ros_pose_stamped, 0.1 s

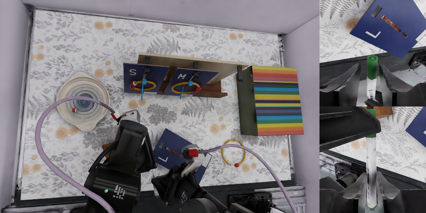R 168 126 184, 41 52 -75, 6 -83 -55, 12. L 229 150 171, 15 -40 -90, 25 -87 43, 25. Camera 315 218 702, 12 -19 -97, -1 -98 19
right_pose: {position: {x: 0.1683, y: 0.1256, z: 0.1840}, orientation: {x: -0.935, y: 0.031, z: -0.209, w: 0.286}}
right_gripper: {position: 0.0115}
left_pose: {position: {x: 0.2288, y: 0.1496, z: 0.1709}, orientation: {x: 0.965, y: 0.138, z: 0.048, w: 0.216}}
left_gripper: {position: 0.0253}

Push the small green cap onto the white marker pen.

right_pose: {position: {x: 0.1682, y: 0.1257, z: 0.1842}, orientation: {x: -0.935, y: 0.031, z: -0.209, w: 0.287}}
right_gripper: {position: 0.0000}
left_pose: {position: {x: 0.2464, y: 0.1622, z: 0.1858}, orientation: {x: 0.966, y: 0.129, z: 0.074, w: 0.209}}
left_gripper: {position: 0.0261}
